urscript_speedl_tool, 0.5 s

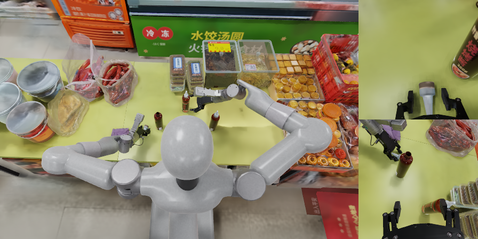R 80 957 630, -74 64 20, -4 -33 94, 69. L -210 1235 611, 27 67 69, 93 0 -36, 49. Camera 1258, 1 88 48, 100 -1 0

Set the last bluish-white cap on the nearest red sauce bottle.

speedl(in_tool([0.000, 0.000, 0.000, 0.00, 0.00, 0.00]), a=5) # right
rq_move(0) # right
speedl(in_tool([-0.001, -0.001, 0.019, 0.00, 0.00, 0.00]), a=5) # left
rq_move(82) # left
